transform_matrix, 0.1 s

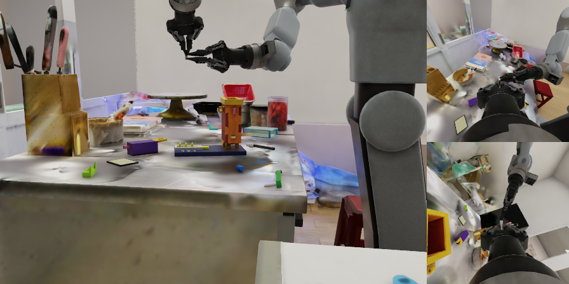R 519 -14 275, 81 59 -1, 20 -25 95, 9. L 521 15 287, 17 -78 -60, -94 -30 13, 5. Camera 256 1110 236, 17 -97 -18, -99 -17 0
right matrix: -0.560 0.196 0.805 0.519 0.764 -0.255 0.593 -0.014 0.321 0.947 -0.007 0.275; gripper: 0.009
left matrix: 0.284 -0.945 0.165 0.521 -0.550 -0.301 -0.779 0.015 0.786 0.130 -0.605 0.287; gripper: 0.005

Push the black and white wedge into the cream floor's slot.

right matrix: -0.560 0.196 0.805 0.519 0.764 -0.254 0.593 -0.014 0.321 0.947 -0.007 0.275; gripper: 0.022
left matrix: 0.284 -0.944 0.166 0.521 -0.549 -0.302 -0.779 0.015 0.786 0.130 -0.604 0.287; gripper: 0.000
